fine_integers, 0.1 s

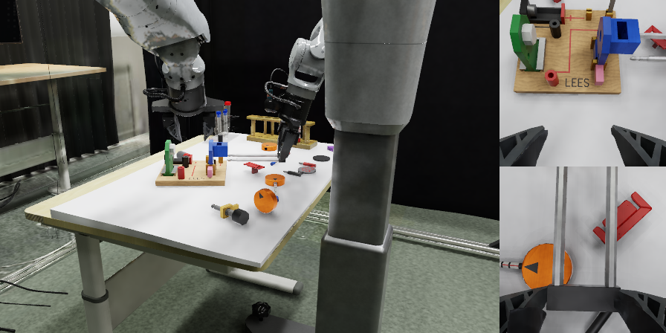R 232 -249 64, 25 14 -96, 45 -89 -1, 53. L 371 -36 144, 22 -44 -87, -89 -46 1, 49. Camera -139 736 389, 41 -85 -32, -90 -43 0
23225,-24931,6409,-29523,-7048,-4197,5343,37070,-3606,14366,23933,-14554,6208,4913

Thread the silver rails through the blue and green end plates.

23724,-24901,6413,-29568,-7050,-4221,1219,37070,-3608,14364,23943,-14546,6190,4994
